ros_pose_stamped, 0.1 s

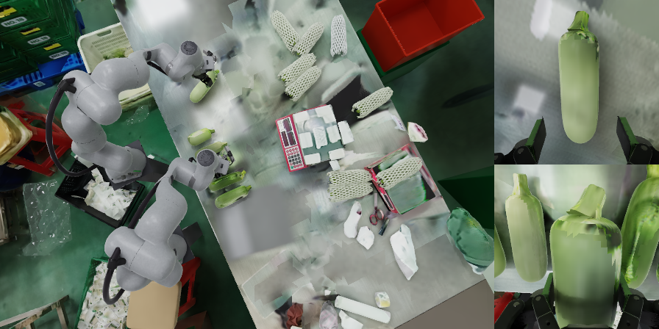R 389 23 111, -2 0 -100, 4 -100 0, 74. L 534 464 114, 0 0 -100, 46 -89 0, 87. Camera 473 -169 1567, 5 8 -100, 89 -45 1
right_pose: {position: {x: 0.3887, y: 0.0232, z: 0.1113}, orientation: {x: -1.000, y: -0.021, z: 0.009, w: 0.002}}
right_gripper: {position: 0.0740}
left_pose: {position: {x: 0.5339, y: 0.4641, z: 0.1141}, orientation: {x: 0.972, y: 0.235, z: 0.000, w: 0.002}}
left_gripper: {position: 0.0869}

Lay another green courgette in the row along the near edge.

right_pose: {position: {x: 0.4025, y: 0.0288, z: 0.1197}, orientation: {x: -1.000, y: -0.005, z: 0.001, w: -0.001}}
right_gripper: {position: 0.0341}
left_pose: {position: {x: 0.5352, y: 0.4642, z: 0.1130}, orientation: {x: 0.972, y: 0.235, z: 0.000, w: 0.003}}
left_gripper: {position: 0.0868}
